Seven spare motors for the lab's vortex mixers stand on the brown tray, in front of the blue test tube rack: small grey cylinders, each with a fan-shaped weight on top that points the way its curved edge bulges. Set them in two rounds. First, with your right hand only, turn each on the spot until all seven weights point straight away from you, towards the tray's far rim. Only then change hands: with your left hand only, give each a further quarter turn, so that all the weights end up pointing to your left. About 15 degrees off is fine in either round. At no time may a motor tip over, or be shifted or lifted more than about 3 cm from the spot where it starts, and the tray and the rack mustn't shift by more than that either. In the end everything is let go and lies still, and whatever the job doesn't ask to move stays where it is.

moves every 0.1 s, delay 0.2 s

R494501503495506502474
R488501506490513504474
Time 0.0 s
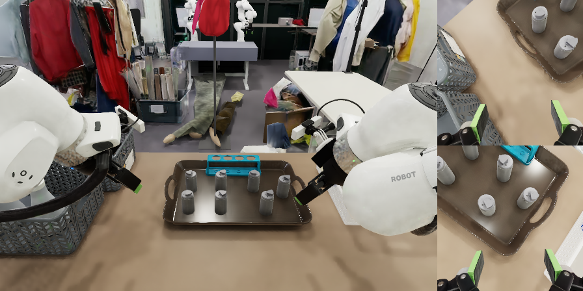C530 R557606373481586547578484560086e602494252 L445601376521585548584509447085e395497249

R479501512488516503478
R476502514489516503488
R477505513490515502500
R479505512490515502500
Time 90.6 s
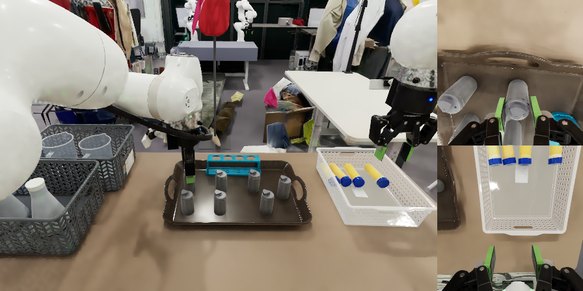C530 R602585378499600500600501498054e604495261 L480621407500600499479501598034e437522301

hold
L501499501
L502499500
hold
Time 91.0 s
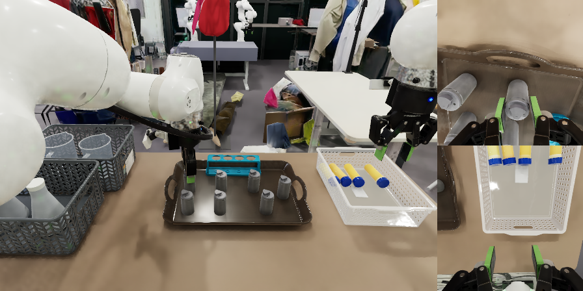C530 R602585378499600500600501498054e604495261 L480621407499600499476501597034e438522301

hold
hold
hold
L500500500500500500520
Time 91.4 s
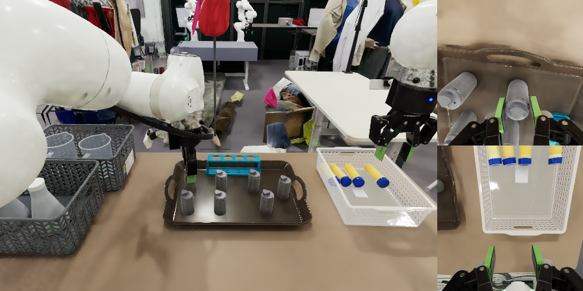C530 R602585378499600500600501498054e604495261 L481621407499600499477501597034e438523301

L500501500500500500520
L500491500501500499520
L500481500501500499513
L500470499
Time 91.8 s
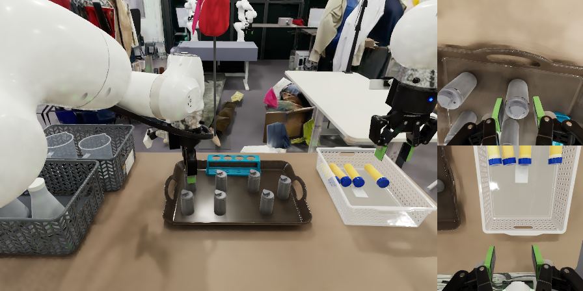C530 R602585378499600500600501498054e604495261 L481621407499600499477501597046e438522300

L498468498
L485464495
L470460490
L472473490
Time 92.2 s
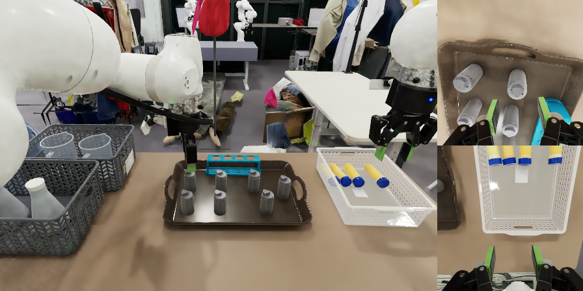C530 R602585378499600500600501498054e604495261 L480609407500600500477500597054e435519298

L486490493
L497505498
L496501499
L492495498
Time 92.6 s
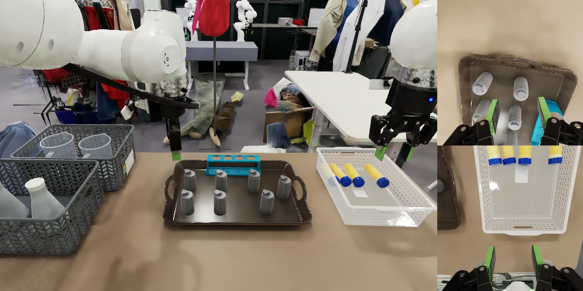C530 R602585378499600500600501498054e604495261 L472599404501600499477501597054e429513294

L492496496
L495499497
L498500499
hold
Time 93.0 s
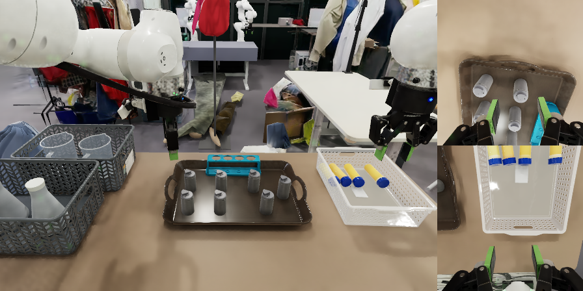C530 R602585378499600500600501498054e604495261 L470598404500600500476500597054e428512293

hold
hold
hold
hold
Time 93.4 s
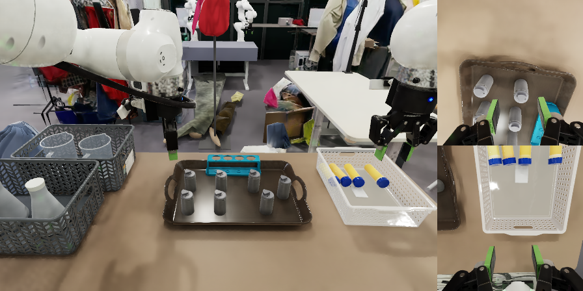C530 R602585378499600500600501498054e604495261 L470598404500600500477500597054e428512293

hold
hold
hold
hold
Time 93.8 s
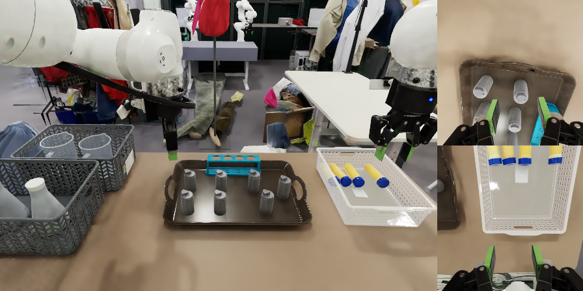C530 R602585378499600500600501498054e604495261 L469598404500600500477500597054e428512293

hold
hold
hold
hold
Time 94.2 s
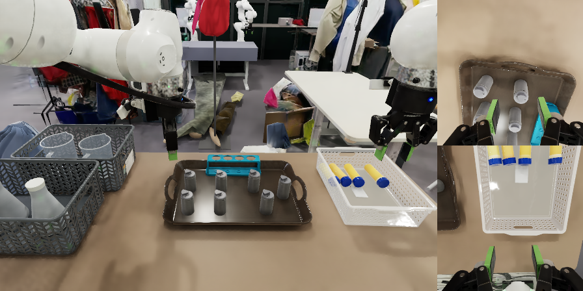C530 R602585378499600500600501498054e604495261 L469598404500600500477500597054e428512293

done
